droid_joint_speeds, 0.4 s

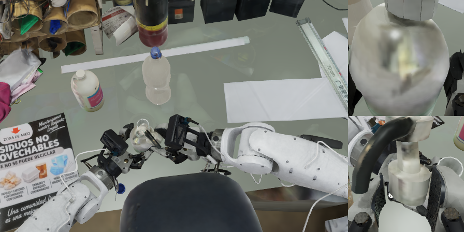R joints -12 -33 2 -115 -19 -11 12, 413 3 243, 32 89 -33, 94 -34 1, 37. L joints 50 -53 -18 -81 45 -3 23, 483 35 89, 64 -77 -7, -77 -64 -1, 76. Camera 60 10 1230, 38 -6 -92, -14 -99 0

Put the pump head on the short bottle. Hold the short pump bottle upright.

[-0.32, -0.22, 0.00, 0.50, -0.33, -0.18, -0.93, 1.00, 0.00, 0.00, 0.00, 0.00, 0.00, 0.00, 0.00, 0.71]
